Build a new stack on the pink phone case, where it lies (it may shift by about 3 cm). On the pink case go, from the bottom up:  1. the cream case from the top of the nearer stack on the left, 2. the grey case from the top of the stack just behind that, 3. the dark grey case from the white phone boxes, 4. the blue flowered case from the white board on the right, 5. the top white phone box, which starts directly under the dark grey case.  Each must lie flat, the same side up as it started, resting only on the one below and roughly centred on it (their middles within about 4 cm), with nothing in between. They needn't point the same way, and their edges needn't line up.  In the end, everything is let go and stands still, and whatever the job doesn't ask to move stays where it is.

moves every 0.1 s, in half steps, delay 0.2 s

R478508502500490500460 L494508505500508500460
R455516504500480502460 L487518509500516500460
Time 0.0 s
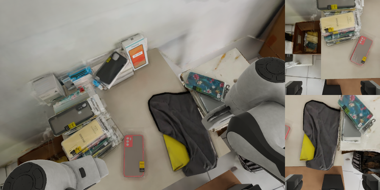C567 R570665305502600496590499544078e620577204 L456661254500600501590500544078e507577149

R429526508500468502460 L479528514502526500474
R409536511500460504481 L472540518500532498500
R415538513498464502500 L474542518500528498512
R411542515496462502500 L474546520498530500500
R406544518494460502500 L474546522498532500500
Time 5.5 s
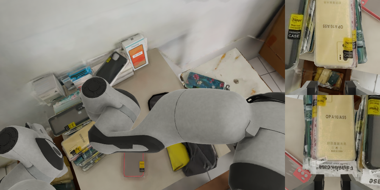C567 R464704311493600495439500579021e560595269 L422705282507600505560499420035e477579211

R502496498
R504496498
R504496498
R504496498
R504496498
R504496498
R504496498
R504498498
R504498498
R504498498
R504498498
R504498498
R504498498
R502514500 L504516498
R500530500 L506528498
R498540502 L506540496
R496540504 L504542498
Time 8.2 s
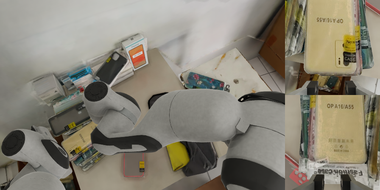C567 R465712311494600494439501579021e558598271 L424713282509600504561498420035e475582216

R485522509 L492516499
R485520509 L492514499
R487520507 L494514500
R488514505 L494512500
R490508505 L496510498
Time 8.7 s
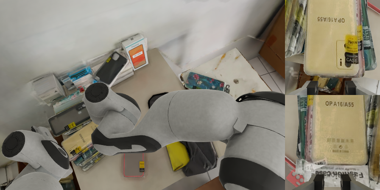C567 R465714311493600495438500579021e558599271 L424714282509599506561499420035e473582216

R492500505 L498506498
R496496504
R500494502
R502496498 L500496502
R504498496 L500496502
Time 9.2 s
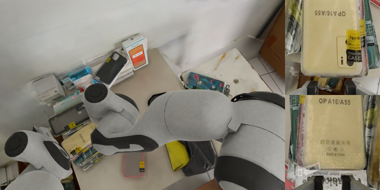C567 R463715312492600495439499579021e556600272 L423716282507600505560499420035e473583217

R504498496 L500496502
R504498496 L500496502
R504498496 L500496502
R504498496 L500496502
R504498498 L500496502
R504498498 L500496502
R504498498
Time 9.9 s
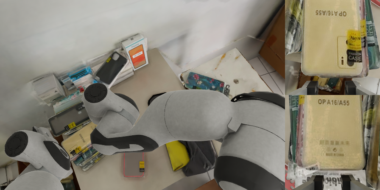C567 R463715312493600495439500579021e556600272 L423716282507600505560499420035e473583217

R502498498
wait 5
R496500494 L508498503
R491500489 L513500507
R481500482 L523500514
R474500478 L531500519
R466500477 L534500523
R458500473 L540500527
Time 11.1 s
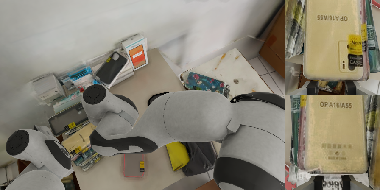C567 R462715311493600495439500579021e556600271 L424715283507600505560500420035e473583217

R458502473 L540500527
R458502473 L538500527
R461494467 L540494521
R463484463 L543486518
R472476452 L552480506502500498500
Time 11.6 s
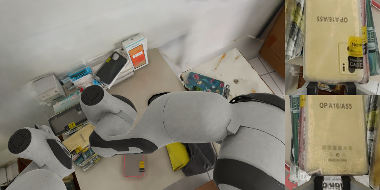C567 R462715311495600496440500580021e556600271 L425715284507600504561499420035e473583217

R478472444496500506500 L556476499504500496500
R481472438496500506500 L561476495504500494500
R485460433493500511500 L565464489507502493500
R490450431489500515500 L567454487509502489500
R485456437489500515500 L563460495507502489500
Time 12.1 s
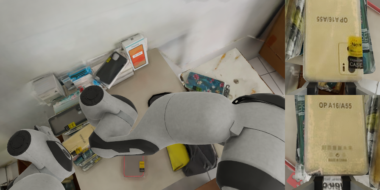C567 R464712309496600496439501580021e557598270 L426713282507600505561500421035e475581214

R478466444491500515500 L558470503507502491500
R474478452493500513500 L552482508507502491500
R469490455493498511500 L547494512505502492500
R467494457491500511500 L545498514505502492500
R465496459491500511500 L545500516505502492500
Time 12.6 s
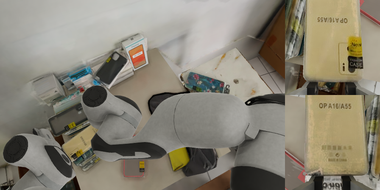C567 R466707306495600495440501580021e560594268 L429708279508599507561501421035e477578209

R465496461491500513500 L543498516505502492500
R465494461491500513500 L543498518505502492500
R485490463491492513500 L569494512505496492500
R503486464491484513500 L594488506505488492500
R525482466491476515500 L620484500505480492500
R539478467491472515500 L639478497504474494500
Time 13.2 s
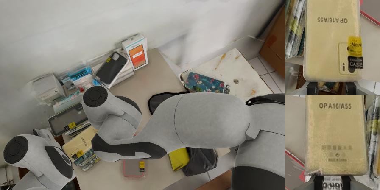C567 R467707306495600494439501579021e561593268 L430708278508599507562500421035e477577208

R533476465491474515500 L630478501506476496500
R535476459491474515500 L633478499506476496500
R534480457491474515500 L631480497506476498500
R526484454491476515500 L618484500506478498500
R528492452491474515500 L620490500506478500500
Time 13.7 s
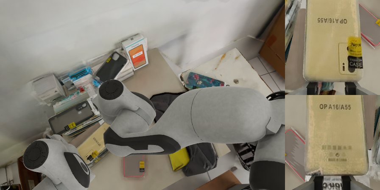C567 R479706308494599490427502568021e569589268 L447706275509599507574498432035e483574201

R530498452491474515500 L622496502506476500500
R522502452491476513500 L612498505506478500500
R522516452491476513500 L610512507508480501500
R522530450491476511500 L608524509508480501500
R514534449491480511500 L597528512508482501500
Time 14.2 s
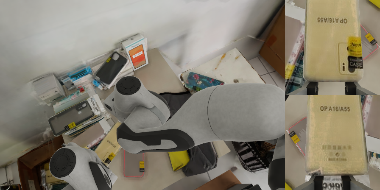C567 R490707308494599487418502557021e574586268 L463707271508599508583498444035e488572196

R514548449491480511500 L593542516508482501500
R510560453491482511500 L587556519506482500500
R502560454491484511500 L576558524506486500500
R500572454489484511500 L572568526504486500500
R494574455489484509500 L564568529504488500500
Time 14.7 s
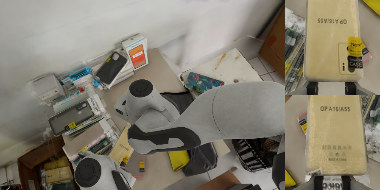C567 R498713308494599485412502548021e576586270 L475713268507599511588499453035e490573199

R492574455489486509500 L558564533506490502500
R487564459491490507500 L547554538506494500500
R481556462493492507500 L536546545506496500500
R477550464495492508500 L526540548
R473544464495494508500 L522536550506500498500
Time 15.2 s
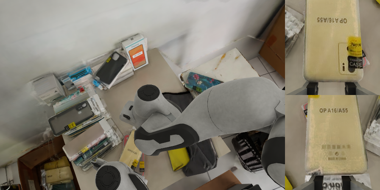C567 R503724306494598482409502542021e575589275 L484725265505599511592500461035e491578212

R473542464495494508500 L520530550506502498500
R473540462494494505500 L520528550506502496500
R473538464494494505500 L520526550506500496500
R473538464496494506500 L520524550506500498500
R471538464496494506500 L520524550508500499500
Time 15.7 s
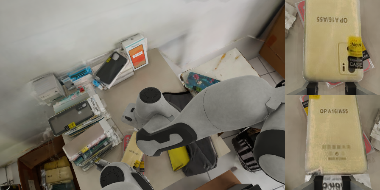C567 R504728306494598481409502541021e574592277 L485730265505599510592499461035e488581220

R469534463496494506500 L518518550508500499500
R469528463494496505500 L518512548508500499500
R467524463494496505500 L516508549506500498500
R467520463496496506500 L514504549508500499500
R467520463496496506500 L514502549508500499500
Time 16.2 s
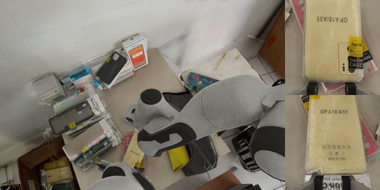C567 R505731306494598482408502540021e573593279 L486732265505599510592499462035e485584223

R467520463496496506500 L514502549508500499500
R467520463494496505500 L514502549508502499500
R467520463494496505500 L514502549508502499500
R467520463494496505500 L514502549508502499500
R461534461494496505500 L513510543508500499500
R453546456494496505500 L511518539508500499500
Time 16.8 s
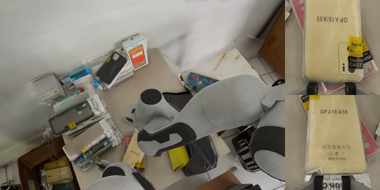C567 R505731306493598482408501540021e573593279 L486732265505599510592499462035e484584224

R457548462496496504500 L509524533506500498500
R463548467496496504500 L508526527
R473536482498498502500 L505520514502502498500
R486520499498502500500 L502512502
R493508511 L496506494502502500500
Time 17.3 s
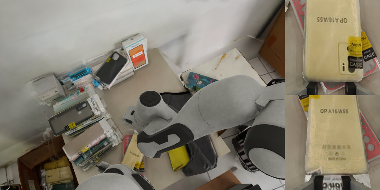C567 R504734305493598481408501539021e572595280 L485734264505599510593499463035e481586225

R498502522500504500500 L491502483e478504498
R500494524 L486498473
R502488528 L485492463
R500458528 L485462465
R498428526 L484430475498502504500
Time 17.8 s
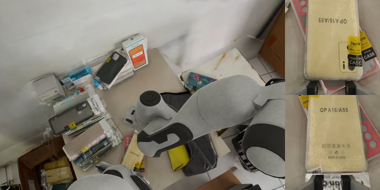C567 R504734307494598481408502540021e571595280 L485734263506599511592498462035e478586224

R476406528502510502514 L454406498498510504500e606420378
R455394531504516502514 L424392518498516504500e591422363
R437396533504524502509 L401386536500524504500e557436366
R427404532502526502500 L388388545500526502500
R419412532502528500500 L382396547500526502500
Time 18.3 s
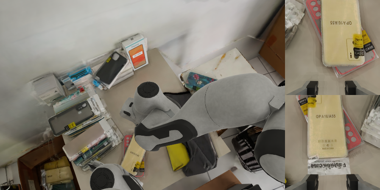C567 R501721312494599485411502545037e574590276 L476723265506599509589499455035e485578212

R415418531500528500500 L381410553500526500500
R421430530500526500500 L397432554498524500500
R429442528500524502500 L408450551498524498500
R438452527500522502500 L416462547498524498500
R456470523498516502500 L439478533498520498500
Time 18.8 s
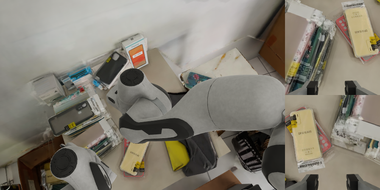C567 R487705317493599488419501559037e574588271 L455705275506599509582501443035e486573197

R454476522498516500500 L437486535496520500500
R448482524498516500500 L431494539496522500500
R438482527500520500500 L420494548496524500500
R444492524500514500500 L431502541496520498500
R440500525500514500500 L424508544496520498500
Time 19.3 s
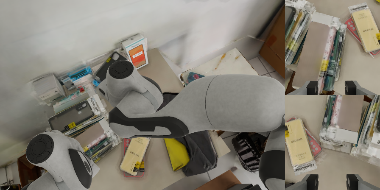C567 R480698320492599490427501568037e571588270 L444698281506599509575501434035e484573198

R435508529500516500500 L422512548496522498500
R429508532500518500500 L413512553496524498500
R439512529500514500500 L428514544496520498500
R435512529500514498500 L426516548496522498500
R433512531500516498500 L424518550496524500500
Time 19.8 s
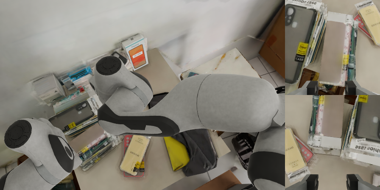C567 R472695322492599493434500575037e567591271 L431695289507599508569501427035e479576204

R427510532500518498500 L417518554496524500500
R435512529500514500500 L428518546496520498500
R440514527500512500500 L434520543496520498500
R446514526500512500500 L443520538498518498500
R452514524500510500500 L449518534498518498500
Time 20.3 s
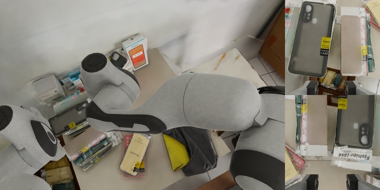C567 R463695325492600494441500581037e562596273 L419695296507600506561501421035e474580211

R456512523500508500500 L455518531498516498500
R460512521500506500500 L462516527498514498500
R464512519500506500500 L468518523498512498500
R468512518 L472518520498512498500
R470512518500504500500 L475518516498512498500
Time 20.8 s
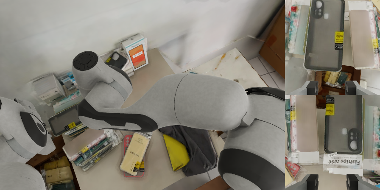C567 R458695327492600495446500584037e558600274 L413695301507600506556501417035e470583216

R471512516500504500500 L475518516498512498500
R471512516500504500500 L475516516498512498500
R473512514 L479518512498510498500
R477512512 L483518511498508498500
R481514513 L487518507498508498500
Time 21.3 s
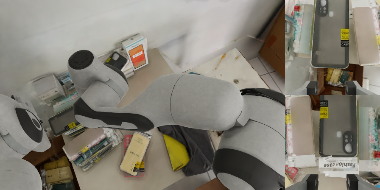C567 R455695328493600495448500586037e557602274 L409694303507600506554501416035e468584217

R485514513 L492518505498508498500
R487512511 L492518505498508498500
R487512509 L492518503498508498500
R489508507 L492516503498506498500
R494504504 L494512504
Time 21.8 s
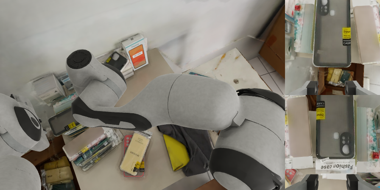C567 R454696329493600495449500586037e555604275 L409695303507600505552501415035e467585218

L498506504
hold
R502496498 L502496500
R504496498 L504496500
R504498498 L504496498
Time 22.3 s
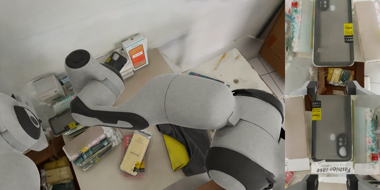C567 R453697330492600495449500586037e554606276 L407697304508600504550500414035e466587220

R504498498 L504496498
R504498498 L504496498
R504498498 L504496498
R504498498 L504496498
R504498498 L504496498
R504498498 L504496498
R504498498 L504496498
R504498498 L504498498
R504498498 L504498498
R504498498 L504500496
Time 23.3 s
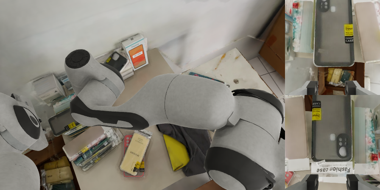C567 R452697330492600495449500586037e554606276 L408697304508600505551500414035e466587220

R504498498 L502502496
R504498498 L502502496
R504498498 L502502496
R504498498
R504500498
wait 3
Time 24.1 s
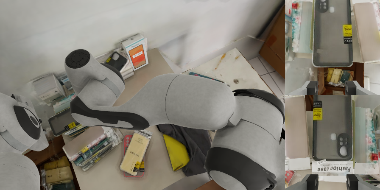C567 R453696330493600495448500586037e555605275 L408697303508600504551499414035e467586220

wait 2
R500518500 L502520500
R500534498 L502536498
R500536498 L502538498
R496542500 L500546502
R492544503 L498546506
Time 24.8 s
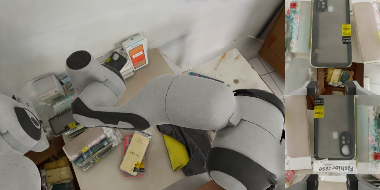C567 R454698329493600495448501586037e555605275 L409698303509600504551499414035e467586220

R490544505 L495546508
R487538507 L495540510
R485536507 L495536512
R485534507 L495532512
R485534507 L495532514
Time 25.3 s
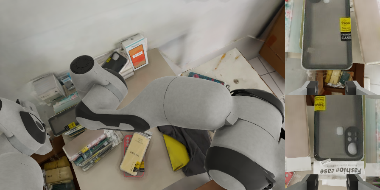C567 R455703328494600495449501586037e554606276 L409704301508600504551499414035e466588221

R485536507 L495534512
R485532507 L495530512e477518510
R485530507 L495528512e475516508
R485528507 L495526512
R485524507 L491522509
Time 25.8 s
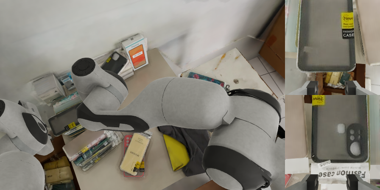C567 R455706328494600495449501586037e554607276 L410707302509600504550499414035e465589222

R485522507 L489518507
R485518507 L489516507
R485518507 L489514507
R485516507 L489514507
R488512505 L489514507
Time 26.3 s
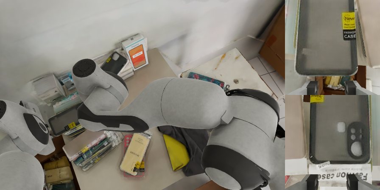C567 R455708328493600495448501586037e553608277 L410708302509599505551500414035e464590223

R488504505 L489512507
R488498505 L491510507
R490496503 L493506507
R494498500 L495500510
L497498508
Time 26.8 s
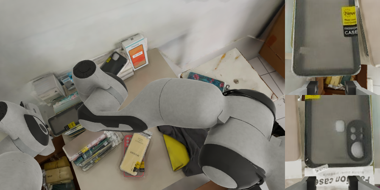C567 R454709329492600496448500586037e553610277 L409710302508600505550500413035e462590223

L500496504
R504500498
R504500498
R504500498
hold
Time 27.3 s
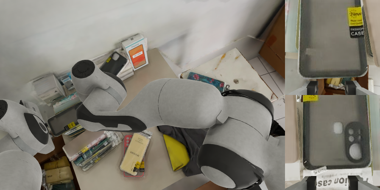C567 R453709329492600495448500586037e552610278 L408710303508600505551500414035e462591223

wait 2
R496500496 L508500501
R489504491 L514498505
R479504486 L523498512
R469504481 L533498519
R462504479 L538498521
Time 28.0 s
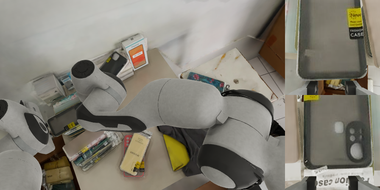C567 R453709328493600495448500585037e552610277 L409710303508600505551500414035e462591223

R456504476 L542498523
R456502476 L542498523
R458502477 L542498523
R460482473500502506500 L542484523
R462462469500502506500 L542468523
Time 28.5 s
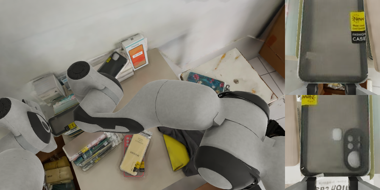C567 R452710328496600495448502585037e551611277 L410710304507600504552499415035e463591223

R465440463497502512500 L542446521504502494500
R469420457495502516500 L545428520507502489500
R472428454493502515500 L547436518507502489500
R474442452493502515500 L549454516505502488500
R478464452491502513500 L553474516505504488500
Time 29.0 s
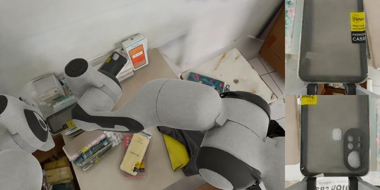C567 R451704329494600496448500585037e551610277 L409703305507600505552500415035e463589222

R480478452491502511500 L555490518505504488500
R480484454491502511500 L555496518505504488500
R479484456493502511500 L553496518505504488500
R477482456493502511500 L553496520505504488500
R477482456493502511500 L553496520507504491500
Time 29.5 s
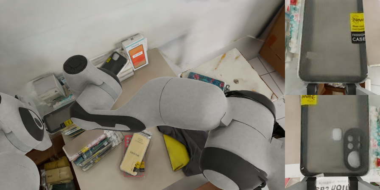C567 R451701328493600496448500585037e552608276 L409701304508600505552500415035e464588220

R477480456493502511500 L553496520507504491500
R498486450493496511500 L576500506507498491500
R519492443493490511500 L601506492507492491500
R539492435493486511500 L626506478507486491500
R552490430493482511500 L641502467507482493500
R552484428493480511500 L641494465508482495500
R552478426495480512500 L643488463508482495500
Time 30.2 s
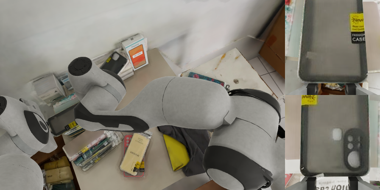C567 R455704327494600495445501584037e555606276 L414703302509599504555498417035e466586219

R552476424495480514500 L642484461508480495500
R548478424495482514500 L635484465508482497500
R548478422495480514500 L637484465508482497500
R549480420495480512500 L639484463508482497500
R546480421495482512500 L633486467508482497500
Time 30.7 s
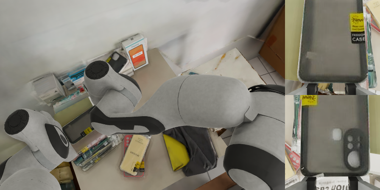C567 R469704323495600493435502576037e563597275 L432704293509599505565498424035e474580212

R547480419495482512500 L635484467510482497500
R547480418495482512500 L635484467510482499500
R543480419495482512500 L631484468510482499500
R545482417495482512500 L631484468508482499500
R545484415495482512500 L633484469510482499500
